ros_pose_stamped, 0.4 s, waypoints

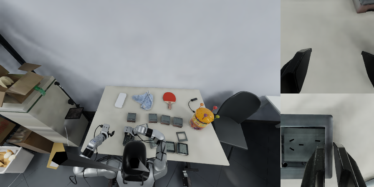R 262 79 67, 4 47 -88, 99 -13 -3, 9. L 280 250 111, 71 -20 -67, -26 -97 0, 68. Camera -80 -26 1033, 65 3 -76, 5 -100 0
right_pose: {position: {x: 0.2622, y: 0.0794, z: 0.0668}, orientation: {x: -0.733, y: -0.635, z: -0.173, w: 0.172}}
right_gripper: {position: 0.0090}
left_pose: {position: {x: 0.2796, y: 0.2501, z: 0.1112}, orientation: {x: 0.907, y: -0.120, z: 0.399, w: 0.055}}
left_gripper: {position: 0.0677}

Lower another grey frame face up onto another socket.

right_pose: {position: {x: 0.2625, y: 0.0803, z: 0.0552}, orientation: {x: -0.734, y: -0.633, z: -0.177, w: 0.169}}
right_gripper: {position: 0.0043}
left_pose: {position: {x: 0.2796, y: 0.2500, z: 0.1111}, orientation: {x: 0.907, y: -0.120, z: 0.399, w: 0.055}}
left_gripper: {position: 0.0682}
